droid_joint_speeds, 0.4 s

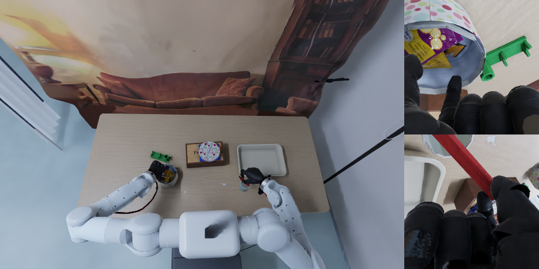R joints -130 -50 106 -122 -31 -16 20, 317 -220 142, -5 84 -54, -99 5 16, 11, tips 14 -136 185, 9 -158 186, -6 -135 119, 4 -134 105, 26 -135 103. L joints 51 -11 -9 -113 42 13 -1, 390 248 82, -9 -33 -94, 97 -23 -1, 50, tips 4 123 197, 11 185 195, -2 143 106, 14 142 90, 39 133 86. Camera -103 27 1410, 50 -2 -87, -4 -100 0

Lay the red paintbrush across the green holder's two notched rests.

[-0.05, 0.03, 0.13, -0.14, 0.12, 0.07, 0.11, 0.98, 0.000, 0.000, 0.000, 0.000, 0.000, 0.000, 0.000, 0.000, 0.000, 0.000, 0.000, 0.000, 0.000, 0.000, 0.000, 0.00, 0.00, 0.00, 0.00, 0.00, 0.00, 0.00, 0.45, 0.000, 0.000, 0.000, 0.000, 0.000, 0.000, 0.000, 0.000, 0.000, 0.000, 0.000, 0.000, 0.000, 0.000, 0.000]
